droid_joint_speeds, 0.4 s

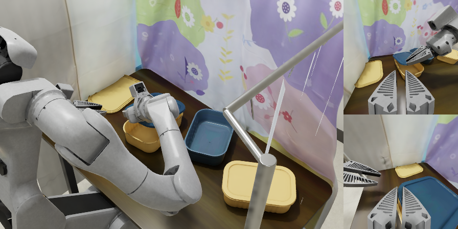R joints -43 -38 -52 -120 32 -52 25, 418 140 155, 16 74 -65, 97 -25 -4, 15. L joints 140 26 -7 -147 -19 14 6, 338 204 173, 86 -19 -47, -22 -98 0, 30. Camera -289 -806 1255, 51 51 -69, 71 -70 0

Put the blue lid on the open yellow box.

[-0.05, -0.01, -0.06, 0.05, -0.06, 0.08, -0.02, 1.00, 0.00, 0.00, 0.00, 0.00, 0.00, 0.00, 0.00, 0.74]
